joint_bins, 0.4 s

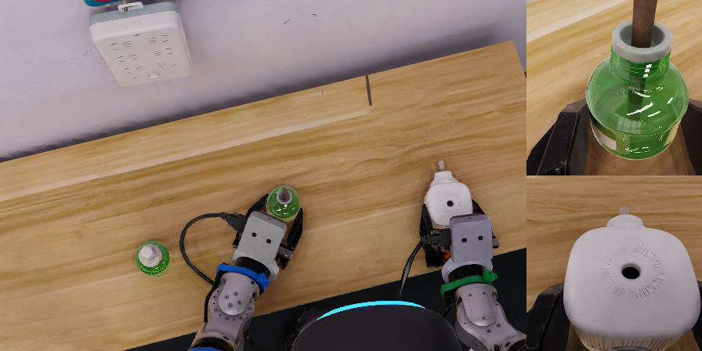R joints -8 -38 61 32 51 -37 -24, 265 -198 29, 92 4 -40, 7 -100 7, 59. L joints -18 -1 -22 63 -4 -35 -6, 281 31 15, 83 -43 -36, -46 -89 1, 46. Camera 70 68 1067, 24 -1 -97, -6 -100 0

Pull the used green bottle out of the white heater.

128 131 126 132 127 122 128 140 126 127 128 133 128 123 127 109
